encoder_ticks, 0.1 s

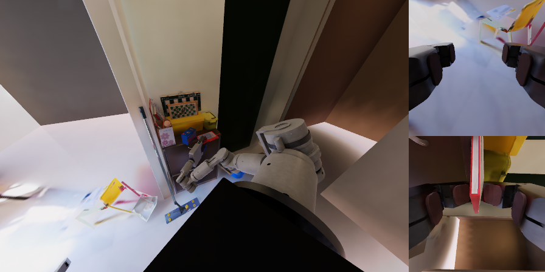R joints 143 -77 -23 50 10 -112 -132, 600 -699 8, 32 -95 0, -1 0 100, 8. L joints -80 -89 106 -99 19 44 -27, 668 429 -232, 74 0 -67, 2 -100 2, 102. Torso joints 217. Base. Head -50 36. Camera 33 -46 670, 54 -61 -58, -75 -66 -1
3674,1167,1788,2616,2162,771,547,8,1141,1033,3257,917,2263,2548,1744,102,217,0,0,2048,1480,2457

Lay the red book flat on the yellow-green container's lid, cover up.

3674,1171,1790,2622,2160,767,550,0,1141,1033,3257,917,2263,2548,1744,102,217,0,0,2048,1482,2457
